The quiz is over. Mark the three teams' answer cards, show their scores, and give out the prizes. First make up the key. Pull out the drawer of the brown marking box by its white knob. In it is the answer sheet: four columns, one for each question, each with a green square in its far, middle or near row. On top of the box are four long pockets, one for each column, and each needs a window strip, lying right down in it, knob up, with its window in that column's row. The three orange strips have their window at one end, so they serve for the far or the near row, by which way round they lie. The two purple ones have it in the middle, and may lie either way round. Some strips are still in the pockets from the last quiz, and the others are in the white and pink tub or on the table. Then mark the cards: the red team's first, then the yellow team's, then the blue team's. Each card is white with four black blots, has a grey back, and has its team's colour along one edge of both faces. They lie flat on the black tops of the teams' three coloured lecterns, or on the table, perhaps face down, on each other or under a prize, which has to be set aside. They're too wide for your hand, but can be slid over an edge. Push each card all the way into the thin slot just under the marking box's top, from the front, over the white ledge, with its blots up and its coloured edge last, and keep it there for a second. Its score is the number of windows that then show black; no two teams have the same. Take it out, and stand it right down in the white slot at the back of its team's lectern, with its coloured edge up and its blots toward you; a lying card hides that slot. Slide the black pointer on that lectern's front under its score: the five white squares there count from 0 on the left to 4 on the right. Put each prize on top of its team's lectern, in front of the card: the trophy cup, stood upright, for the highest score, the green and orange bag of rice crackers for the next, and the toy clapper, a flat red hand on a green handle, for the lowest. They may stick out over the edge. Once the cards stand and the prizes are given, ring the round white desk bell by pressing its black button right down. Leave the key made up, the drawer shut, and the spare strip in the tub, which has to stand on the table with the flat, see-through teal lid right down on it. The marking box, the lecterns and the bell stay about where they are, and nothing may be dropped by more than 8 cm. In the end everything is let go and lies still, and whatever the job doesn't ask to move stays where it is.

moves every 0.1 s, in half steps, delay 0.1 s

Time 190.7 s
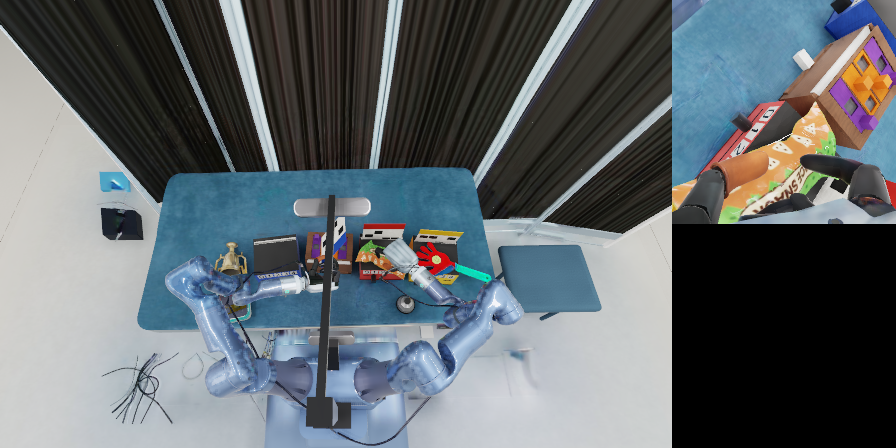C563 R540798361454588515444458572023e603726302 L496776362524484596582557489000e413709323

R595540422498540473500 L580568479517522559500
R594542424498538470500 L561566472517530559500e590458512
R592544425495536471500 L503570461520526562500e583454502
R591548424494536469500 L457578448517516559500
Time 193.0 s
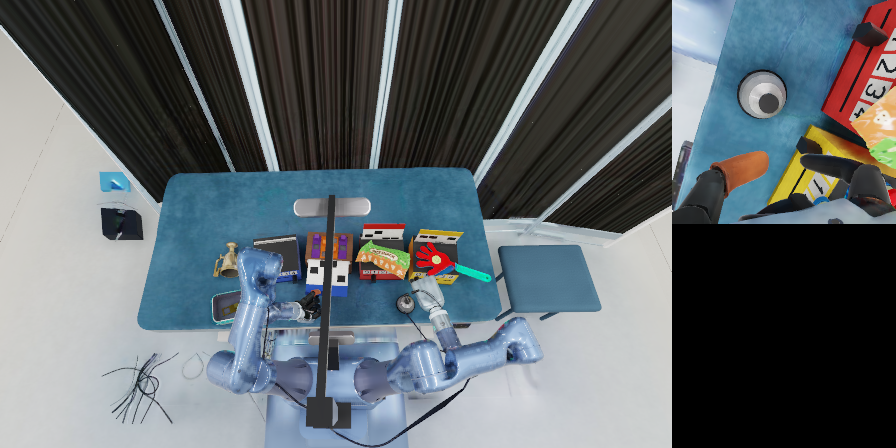C563 R566810340490597524462474589024e611732283 L481818346557501582502600498000e452710328

L501500506
hold
hold
L501500518
L502500540
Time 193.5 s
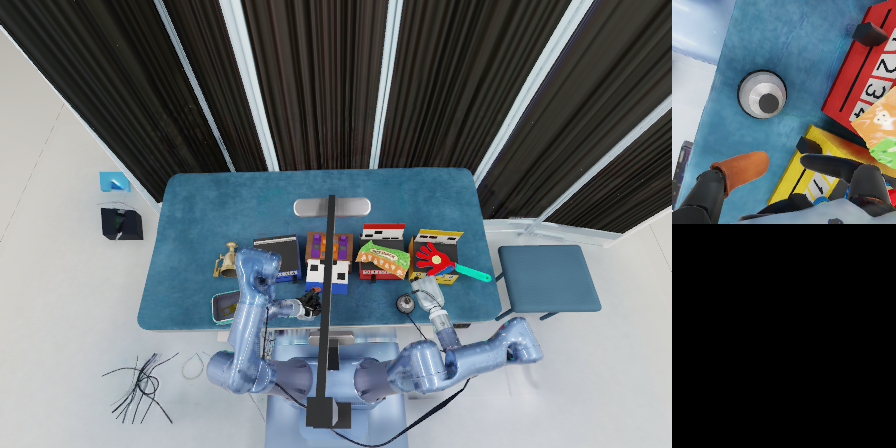C563 R566810340490597524462474589024e611732283 L481818348557501582502600498000e451709328

L500498551503500500500
L500498551
L502498550
L502498550
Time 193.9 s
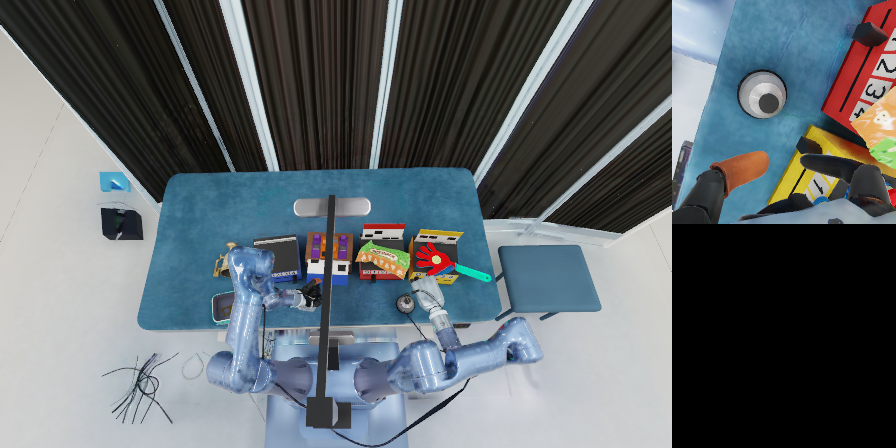C563 R566810340490597524462474589024e611732283 L481818357557500582502600498000e446708328

L500498548
L500498548503500500500
L499500543e486506502
L500500536e490508503
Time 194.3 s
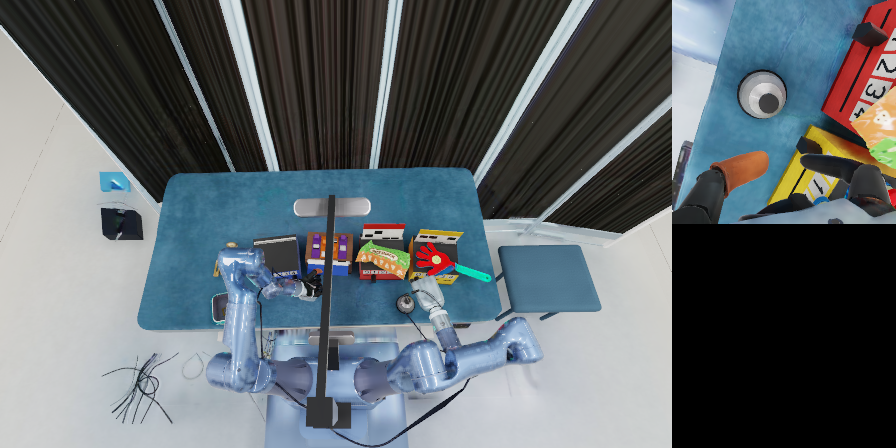C563 R566810340490597524462474589024e611732283 L482818366556500583503600499000e442708329

L501500521
L501500508
L501498506
L501498506
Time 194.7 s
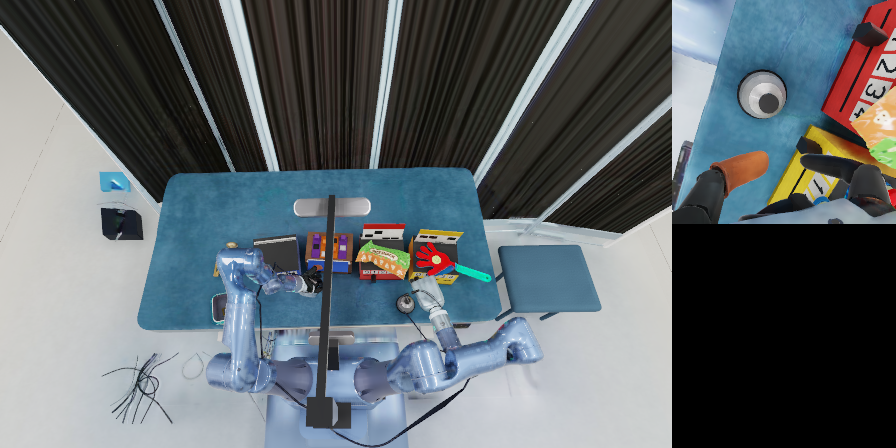C563 R566810340490597524462474589024e611732283 L482818368557499582502600499000e442709329

L501498506
L501498506
L501498506
L499498504
L499498504
L500498503
L500498503
L500498503
L500496503
L500496503
L500498503
hold
L500498503
L500498503
L500498503
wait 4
L501502496503500500500
L500506490
L500508472503500500500
L499508456
L499510443
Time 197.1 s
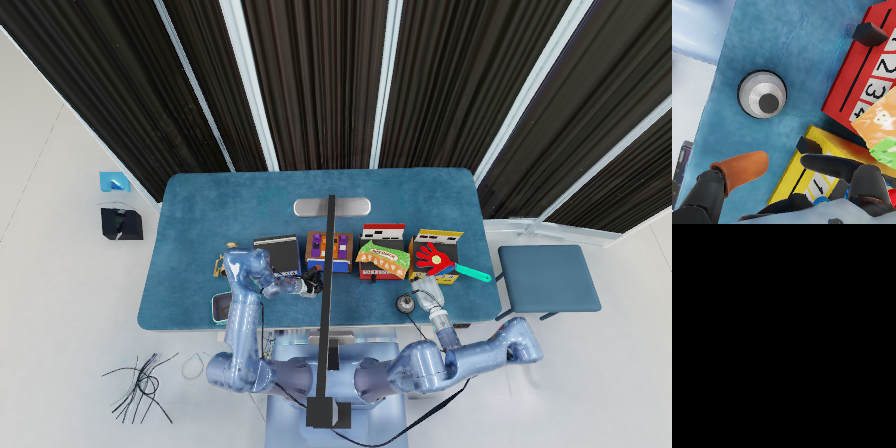C563 R566810340490597524462474589024e611732283 L482818366556495583503600504000e446710329

L497510439
L496510438
L496510438
L496508438
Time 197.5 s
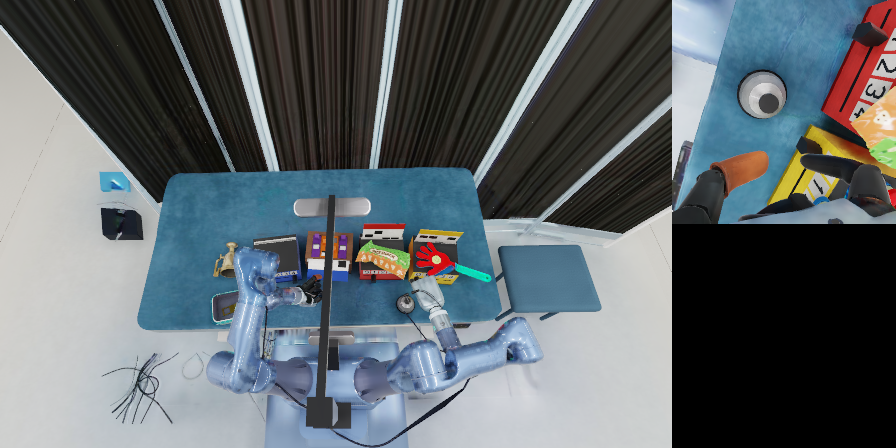C563 R566810340490597524462474589024e611732283 L481818357556495582503600504000e451711328

L497508436
L496508456
L497510475
L498508486
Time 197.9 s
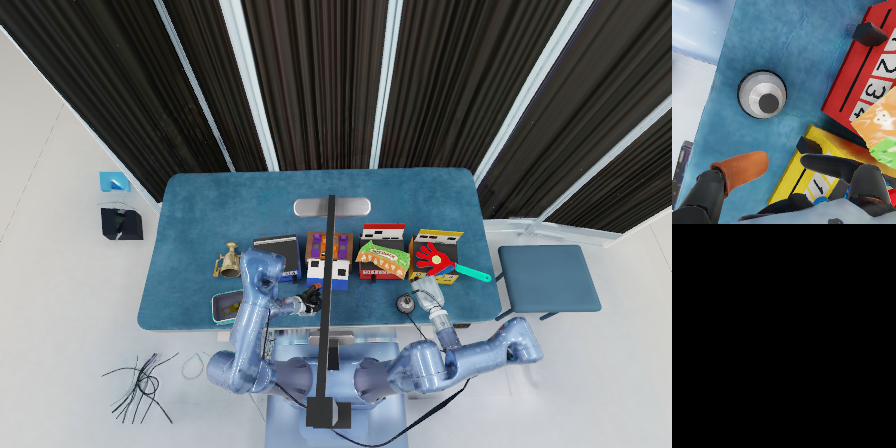C563 R566810340490597524462474589024e611732283 L481818351556495583503600504000e454713328

L498508486
L498508486
L498508486
L498508486
L498508486
L498508486
L498506486
L497506488
L497504490
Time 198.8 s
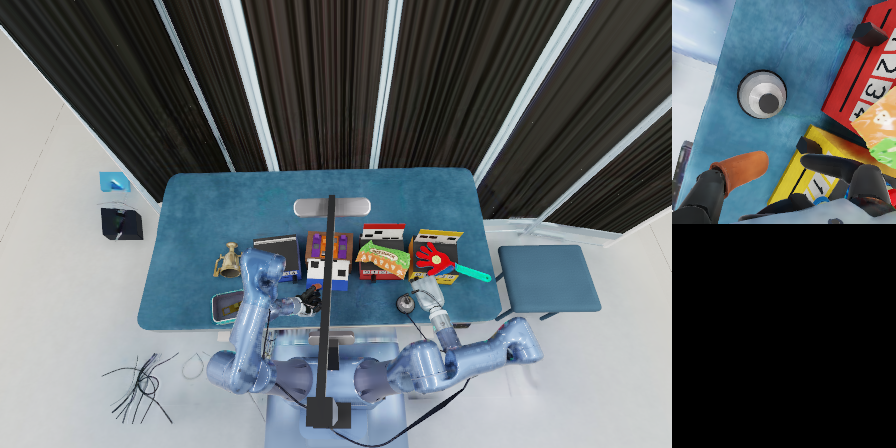C563 R566810340490597524462474589024e611732283 L481818350556496583503600503000e454713328

L499504492
L499504492
L498504493
L498504493
L498504493
L498504493
L499504494
L499504494
L499502494
L499502494
L498502496
hold
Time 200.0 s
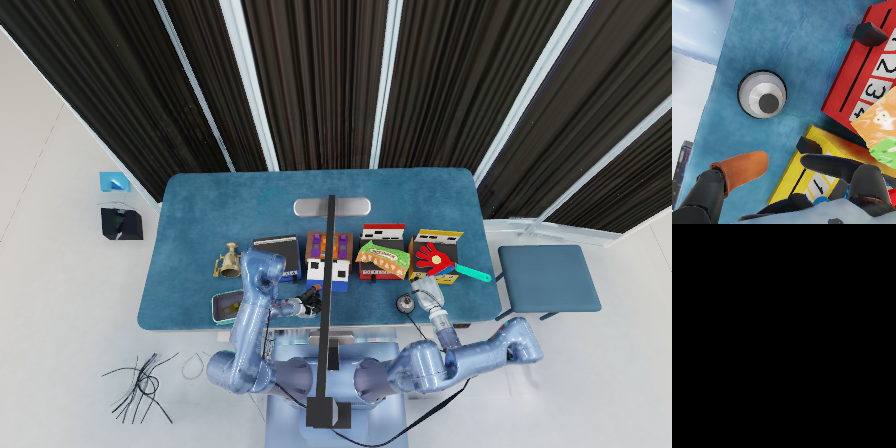C563 R566810340490597524462474589024e611732283 L481819348557497582502600502000e454714328

hold
L498500470
L496498441497500500500
L506470457501494486500
L514440488508490471500
L525408533518484455500
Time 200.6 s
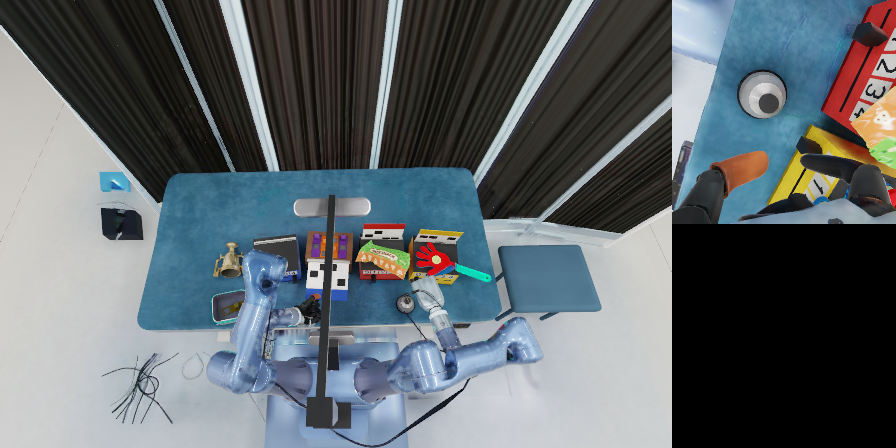C563 R566810340490597524462474589024e611732283 L482814341555491583511599503000e452716329

L531392558522480446500
L531382573523478442500
L527382575520478442500e455508502
L515382578519476441500e462506500
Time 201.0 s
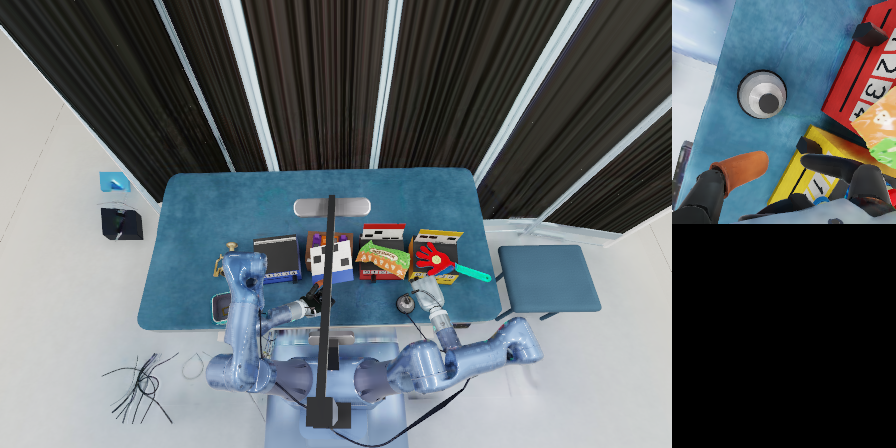C563 R566810340490597524462474589024e611732283 L489790354529461587550584521000e439718330

L506384579516474441500
L487388581509470441500
L474390584504470440500
L455398586497470442500
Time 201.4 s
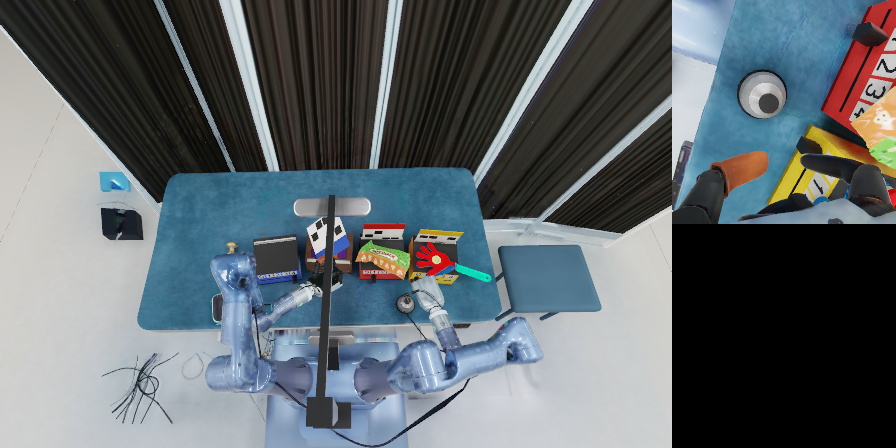C563 R566810340490597524462474589024e611732283 L487772367497453588572560534000e432717330

L442402587492468443500
L433414585486464443500
L430424585483462441500
L435444576477458441500
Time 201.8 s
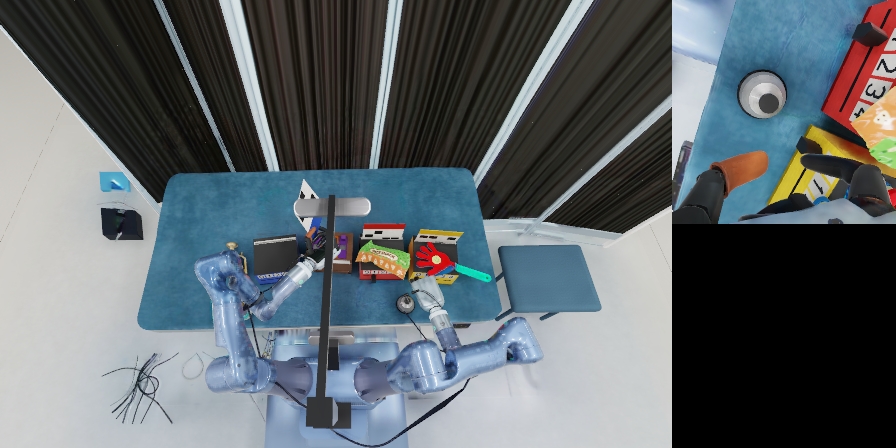C563 R566810340490597524462474589024e611732283 L476756384460474588582532547000e425711328

L438458568476456443500
L445478556473458443500
L451488553472458445500
L452502541474454446500
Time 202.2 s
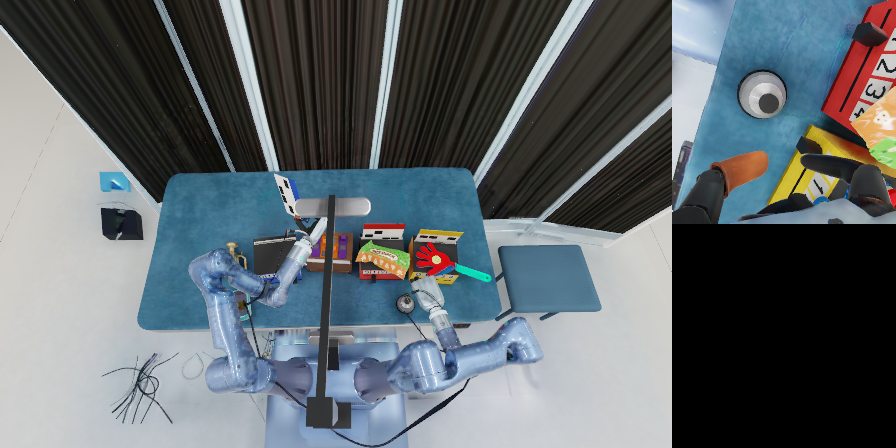C563 R566810340490597524462474589024e611732283 L463753397430519569571510569000e423707327

L453508534475452445500
L453524521478450444500
L450530512482448445500
L450542499485444448500
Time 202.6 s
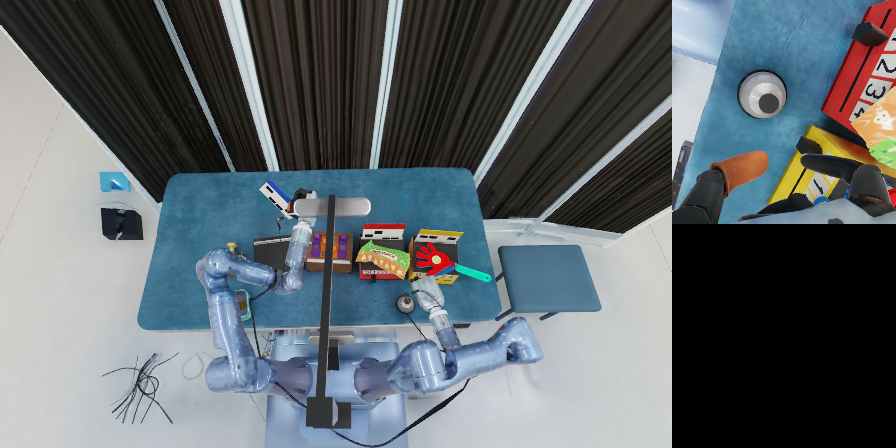C563 R566810340490597524462474589024e611732283 L455757400426553541549500587000e424709328

L449548490490442449500
L449556480491440450500
L447560476490440451500
L446564475490442454500
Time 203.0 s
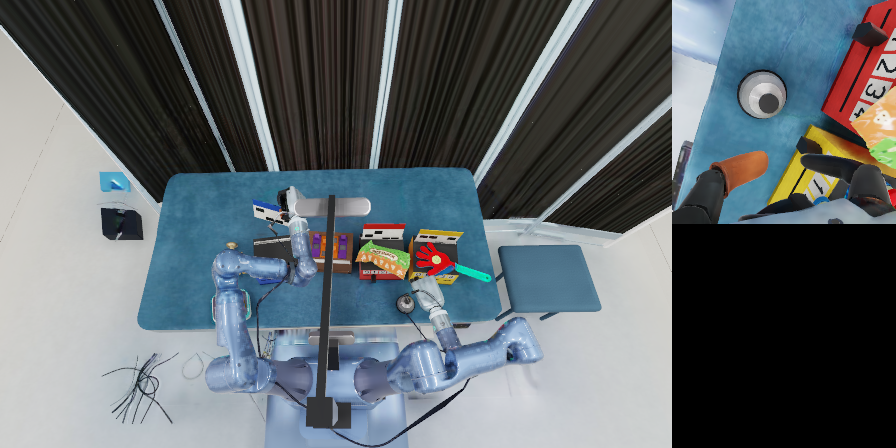C563 R566810340490597524462474589024e611732283 L445770397444583505505497600000e428717329

L449566475491444457500
L467564484494464475500
L483560492499486492500
L495536496
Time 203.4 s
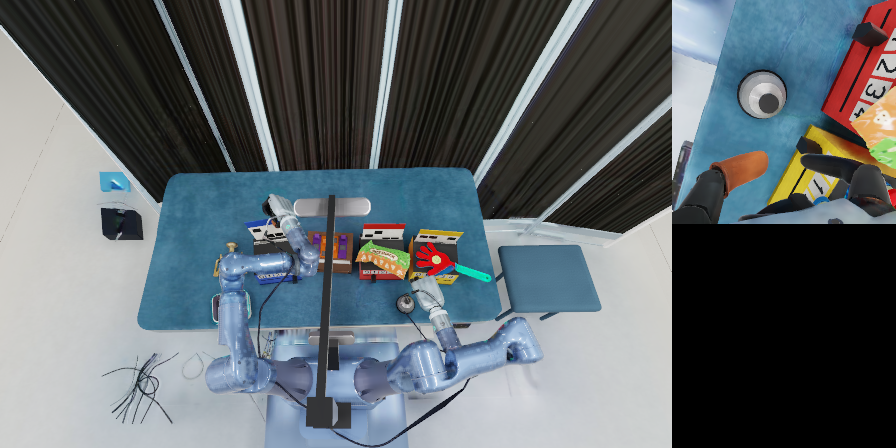C563 R566810340490597524462474589024e611732283 L440781395458590493485501599000e429723330

L494512498e504498501
L496498502e504490501
L494496501
L494496501
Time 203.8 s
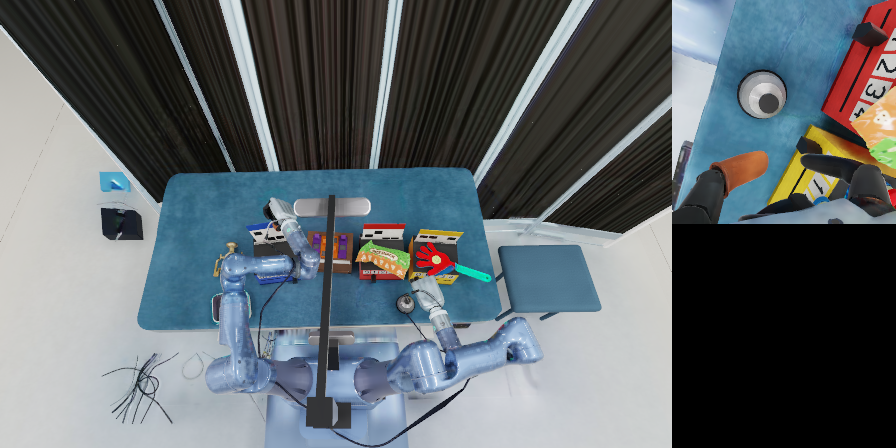C563 R566810340490597524462474589024e611732283 L440783394457590493485501599000e429724330

L494496501
L496496499
L496496499
L497496500
L497498500
L496498499
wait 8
L500512500
L499524502500496500500
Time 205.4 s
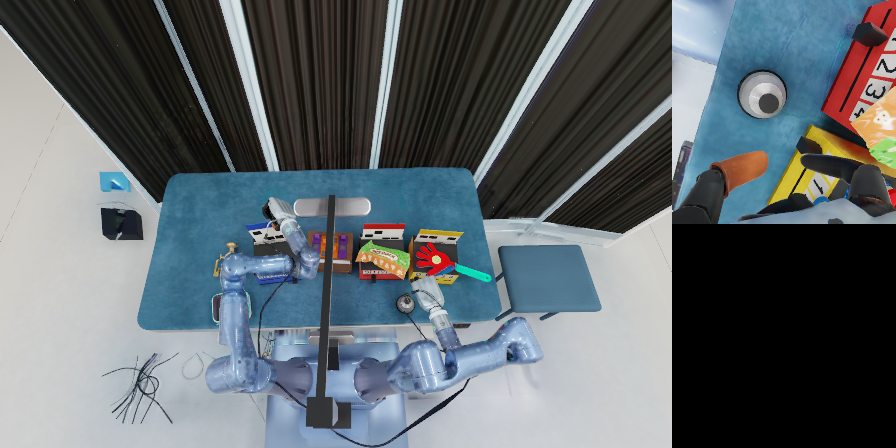C563 R566810340490597524462474589024e611732283 L439784394458590492483501599000e430725330

L500526503
L503522502
L496516499
L486512499500502503500
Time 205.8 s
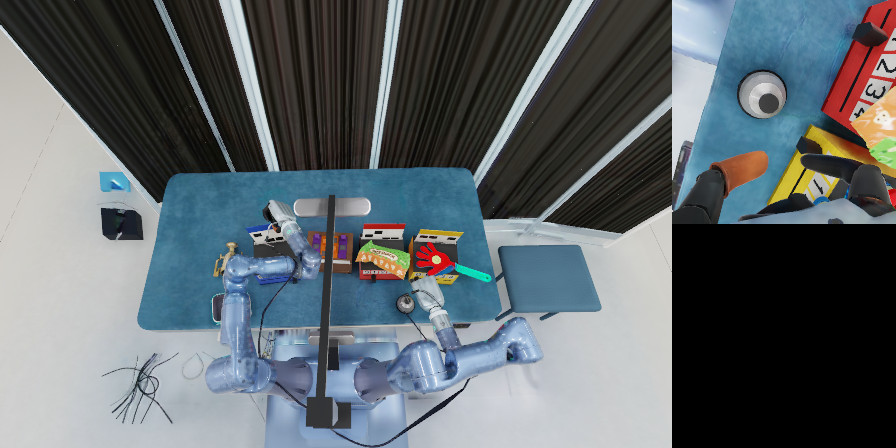C563 R566810340490597524462474589024e611732283 L438788394457590492482500598000e431727330

L493508499501502506500
L506506502499500507500
L509506502498500509500
L510508500500500510500
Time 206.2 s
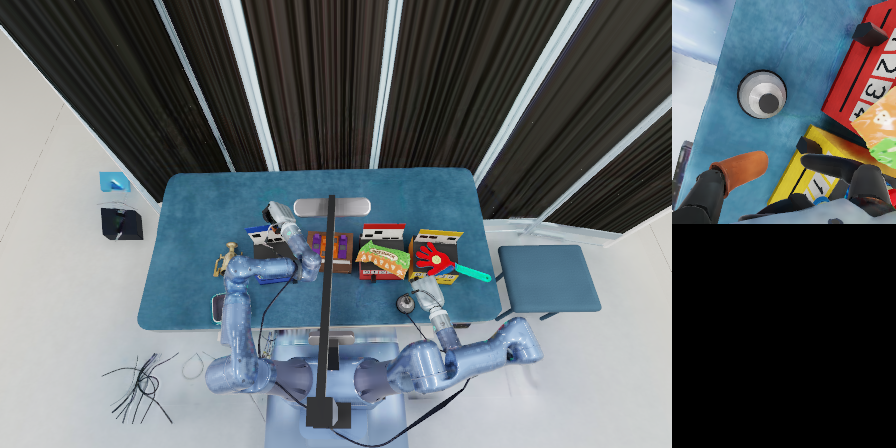C563 R566810340490597524462474589024e611732283 L438789395454588492483500598000e432729330

L512508501500500510500
L512508501497500510500
L509518502498500506500
L509528502
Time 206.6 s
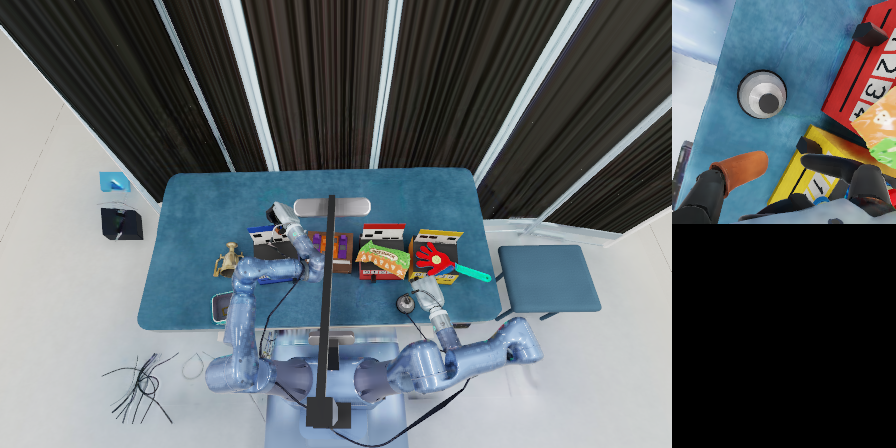C563 R566810340490597524462474589024e611732283 L440791395449585491482500598000e437731330

L507520501
L506508502
L504502501
L504500501
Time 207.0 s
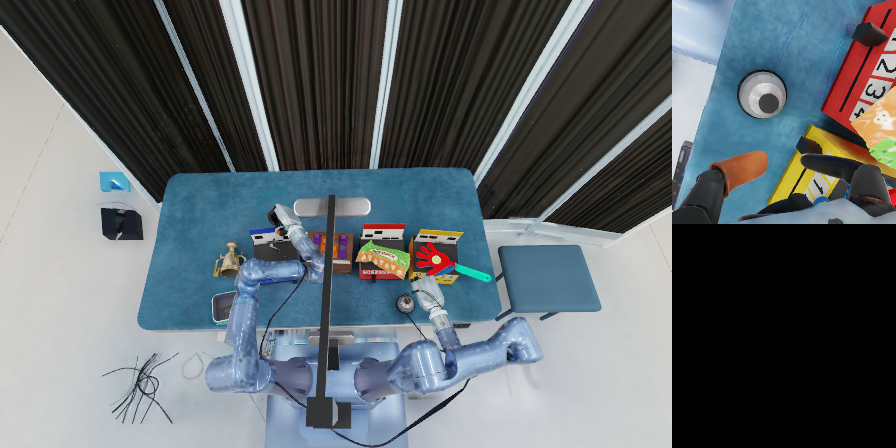C563 R566810340490597524462474589025e611732283 L440794395449585491482500598000e438733330

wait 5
L502500501500502500528
L502500501500502500528
L500500500500500500518
L497500500500498500506
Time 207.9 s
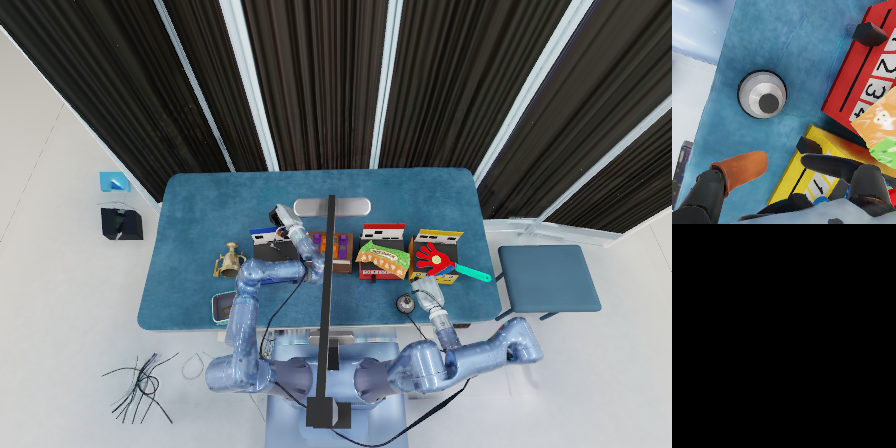C563 R566810340490597524462474589025e611732283 L441794395449585491483500599020e439733330

hold
hold
hold
L497472498502502501500
L497444498
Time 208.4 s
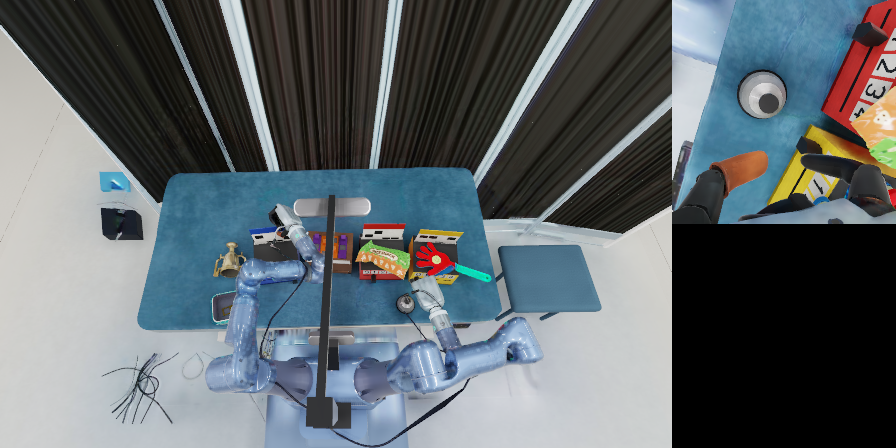C563 R566810340490597524462474589025e611732283 L441792395449585491484500599021e436731330

L490434484509528507507
L485442470517552514507
L490482449514564518508
L505508442511568519507
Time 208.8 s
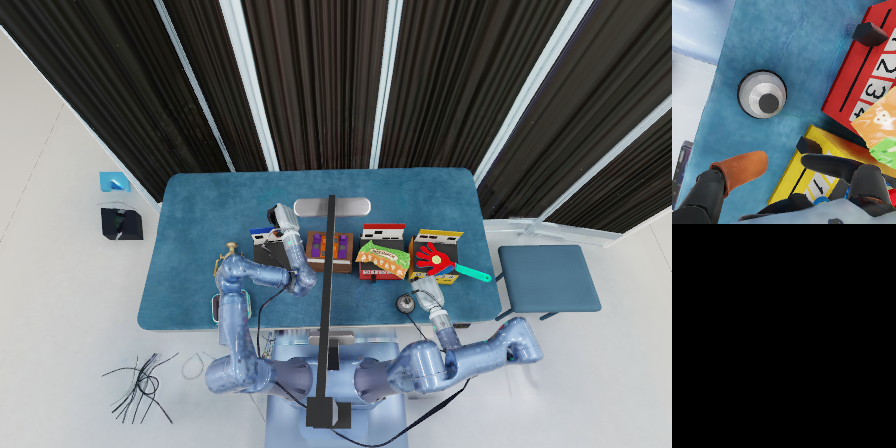C563 R566810340490597524462474589025e611732283 L441782390443581516514490598026e425726329

L523542432504572518507
L533556429500572516506
L540574424496572515506
L538580423498570516505
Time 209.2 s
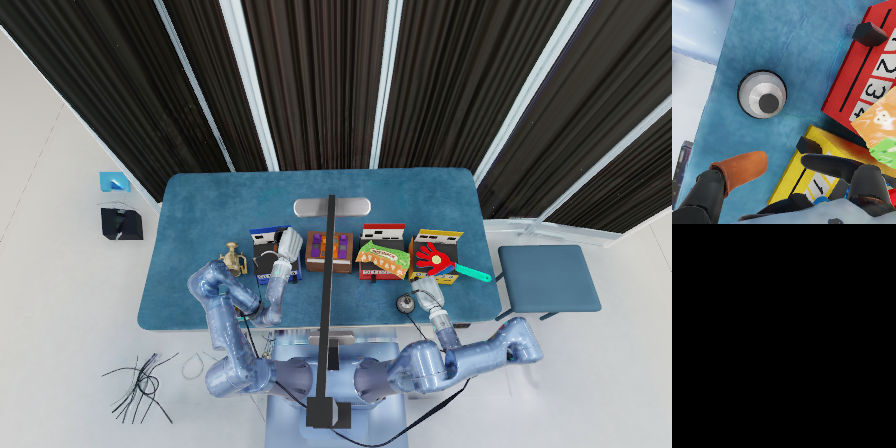C563 R566810340490597524462474589025e611732283 L448793376451574546562493578030e413728325

L534590425499568514505
L530598427499568512505
L521606432501564508506
L515608436502560507505
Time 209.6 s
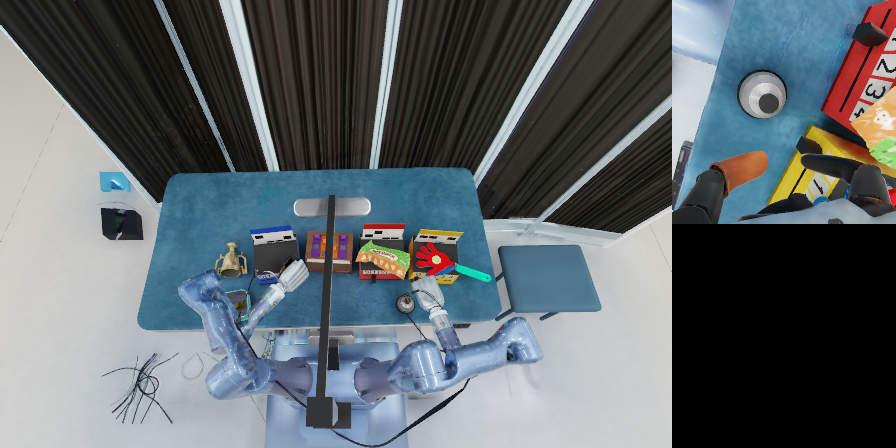C563 R566810340490597524462474589025e611732283 L454811361473572565592498540032e409737321

L509602456501548506505
L507594475502540504500
L501570506503522502500
L499550524502508501500
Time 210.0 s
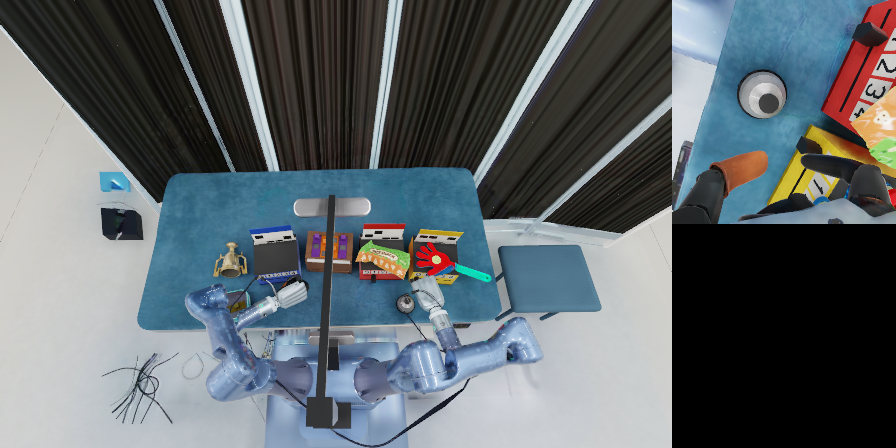C563 R566810340490597524462474589025e611732283 L455830356490571570599500514033e410749317

L485526522502502501493
L470514509502500501493
L461508497500500500488
L461502495500500500490
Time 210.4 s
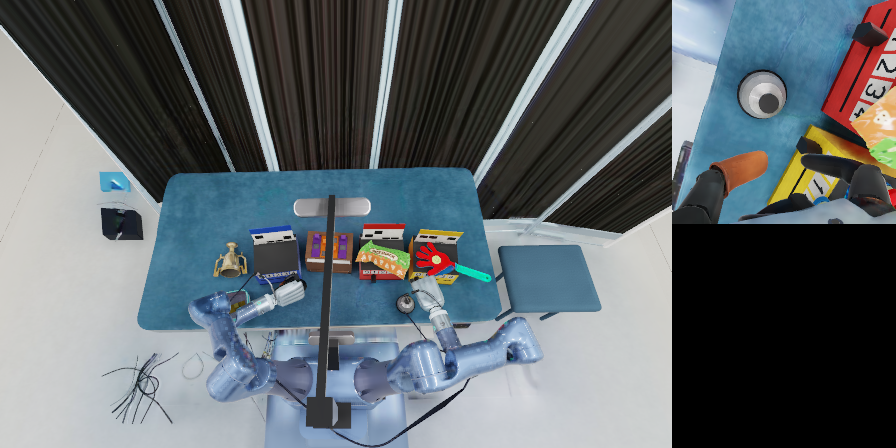C563 R566810340490597524462474589025e611732283 L450834359490571570599500514024e409754313

L458500492
L457500494
L457500494
L457500494
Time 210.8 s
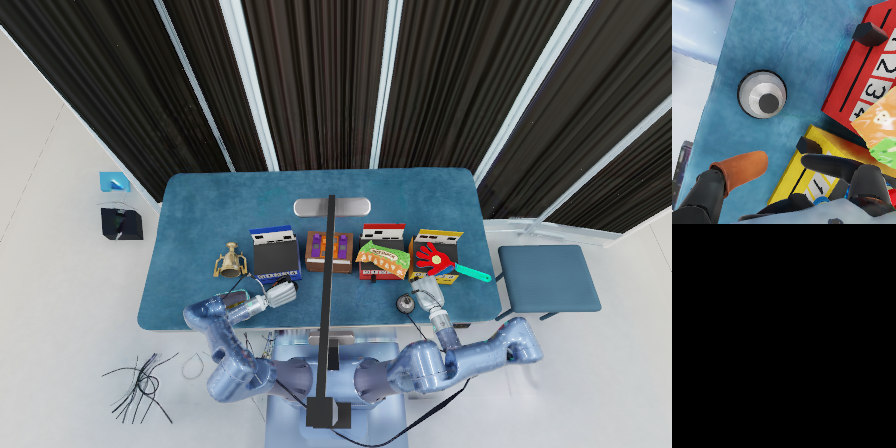C563 R566810340490597524462474589025e611732283 L443834358491571570599500514022e406755310

L471500495
L487500497
hold
hold
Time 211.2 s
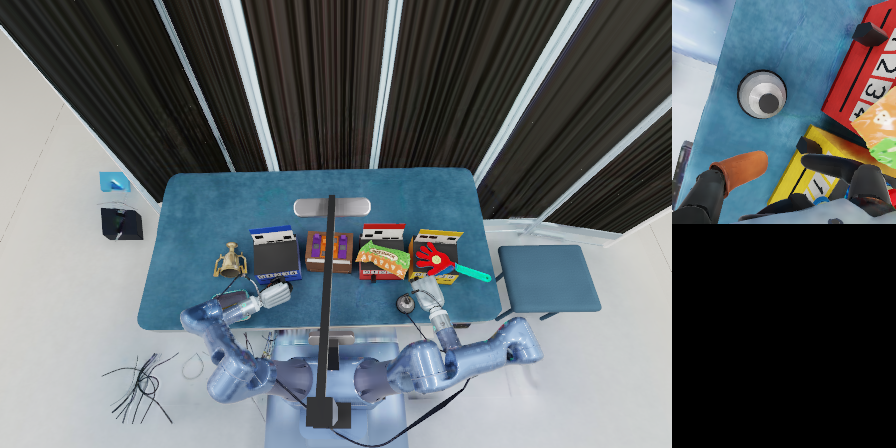C563 R566810340490597524462474589025e611732283 L440834358490571570599500514022e404756309

hold
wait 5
L503490490500500500510
L508478481500500500510
L507450475492498497511
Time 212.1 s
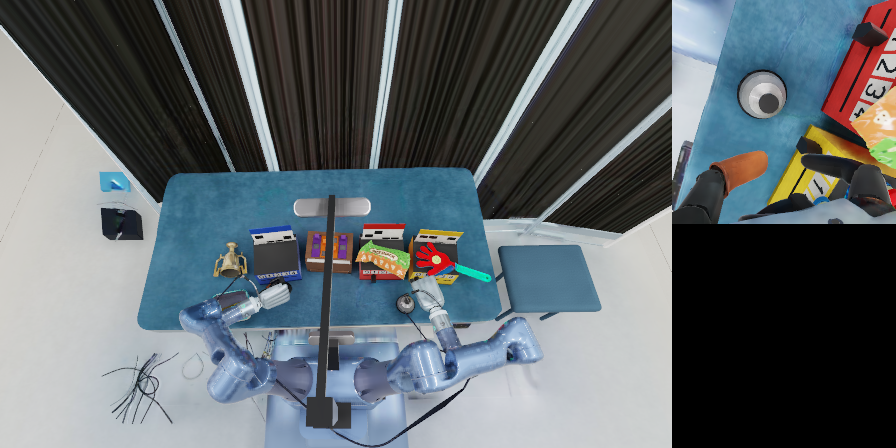C563 R566810340490597524462474589025e611732283 L440831355490571569599500514024e404749312

L503426477484498495510
L488398503471494492520
L476382527459488491518
L442396551463482499523
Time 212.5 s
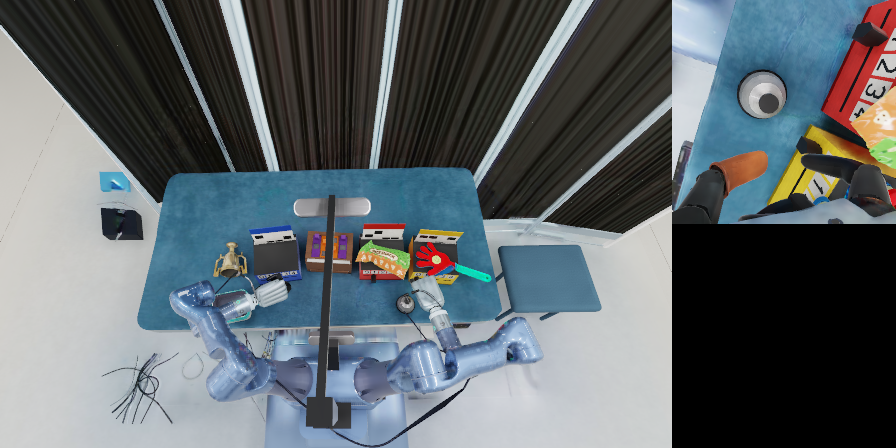C563 R566810340490597524462474589025e611732283 L439814354492585552598497519041e403733318

L414424560467478507517
L392458563470474515519
L385476568477474520513
L383480561475470519519
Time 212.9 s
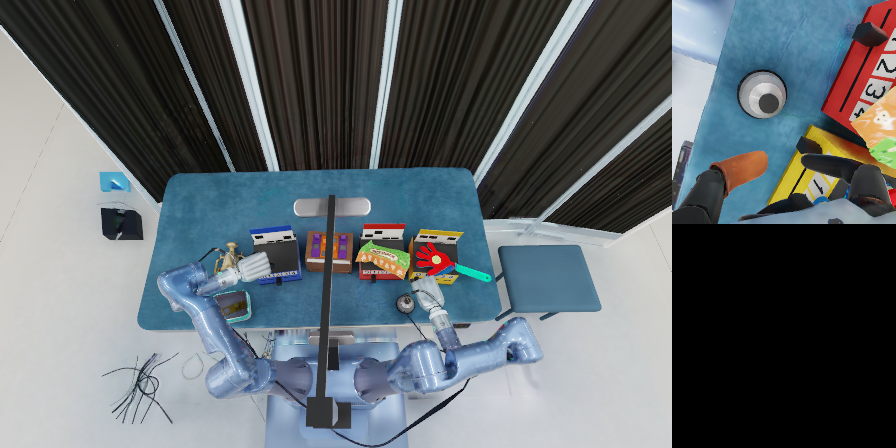C563 R566810340490597524462474589025e611732283 L419805365480594526593510535062e406712320

L386470558474464517516
L392476553474452517521e518452496
L399488550474444517516e526462503
L421538545480450519515
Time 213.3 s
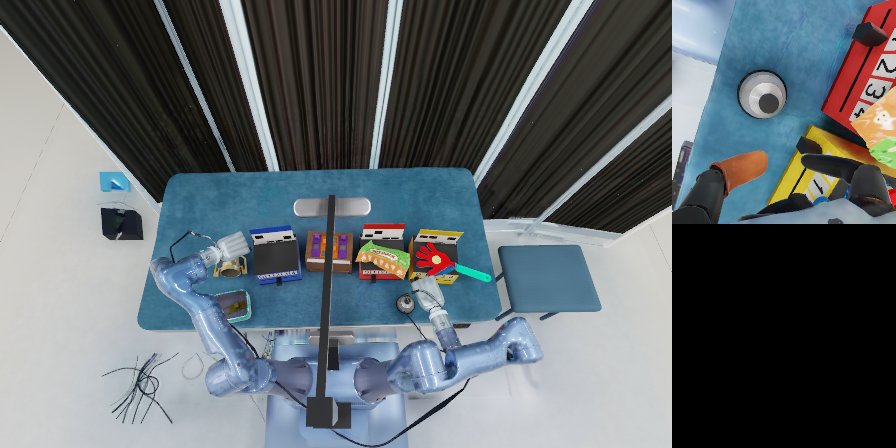C563 R566810340490597524462474589025e611732283 L397802374468594495574529560085e409707321

L436582546487460526510
L454616532485464522510
L460618535488466521508
L480572519493482512506
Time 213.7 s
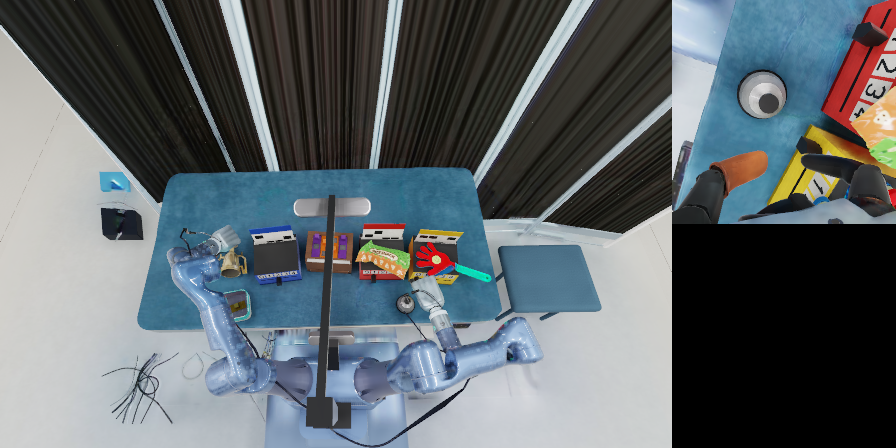C563 R566810340490597524462474589025e611732283 L385820383456587476549545575095e414714325

L499528504496496505500
L503502502
hold
hold
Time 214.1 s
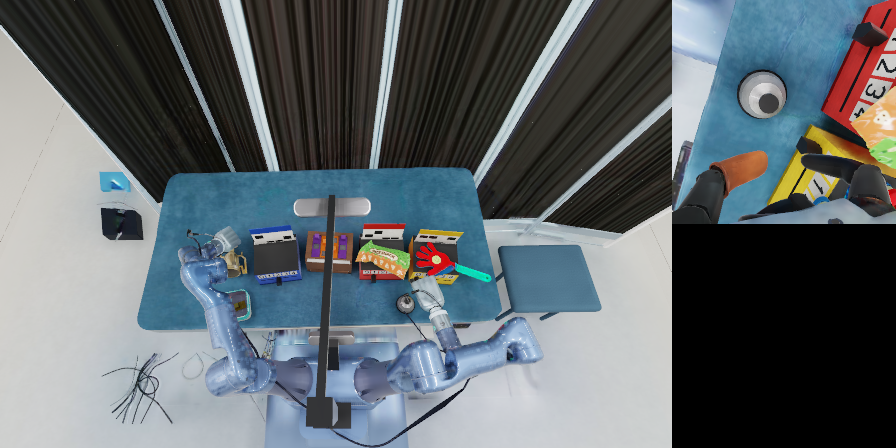C563 R566810340490597524462474589025e611732283 L384823384455585474547547575095e416720326

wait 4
L503526500
L503552500
L498562496500498497500
L491556495501494496500
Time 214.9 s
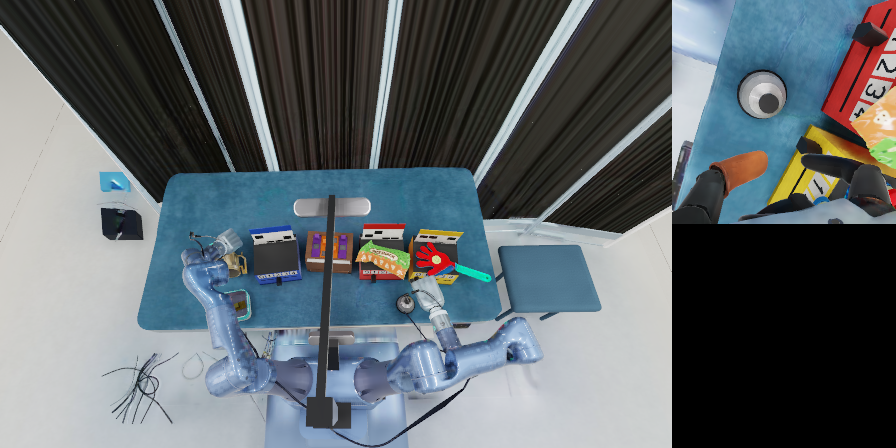C563 R566810340490597524462474589025e611732283 L384832383456586474546547575095e414726325

L473534492504486495500
L460514486505480494500
L453504486507476491500
L451502482507474488500
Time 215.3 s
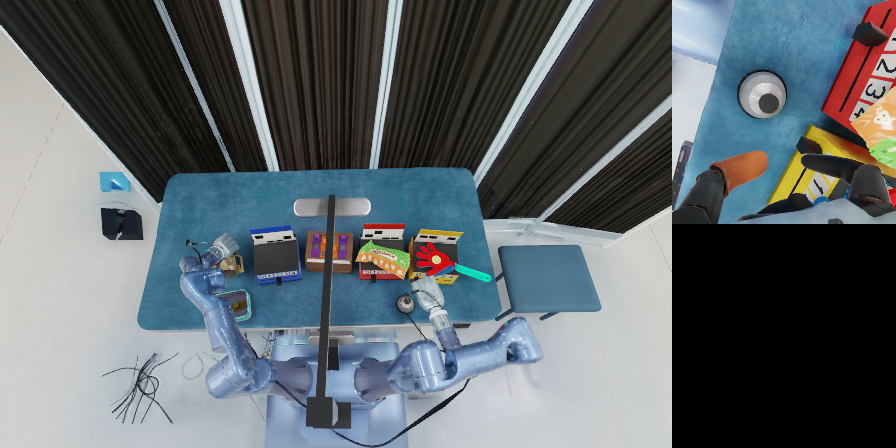C563 R566810340490597524462474589025e611732283 L378836381463588472539543582095e410731323

L456504478508472486500
L459504475511470486500
L466506468511468483500
L470506464511468483500
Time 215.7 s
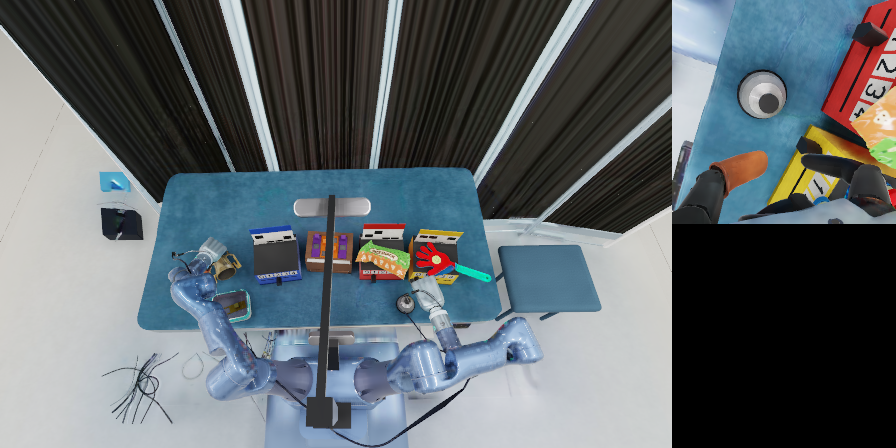C563 R566810340490597524462474589025e611732283 L370837376478593471525534591096e404733319

L474506462512470484500
L475506460512472484500
L476506456511480489500
L476504456511488496500
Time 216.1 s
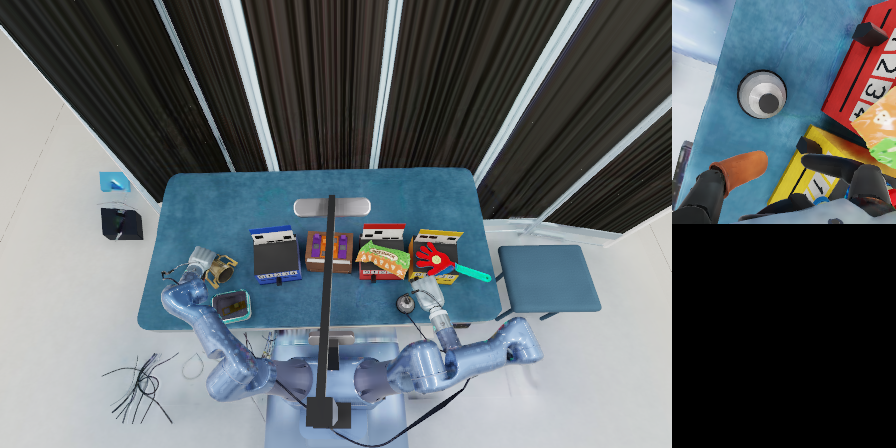C563 R566810340490597524462474589025e611732283 L365839367492597477510523597096e398734314

L480504454511490499500
L485504455512488497500
L492502471507492498500
L497500490
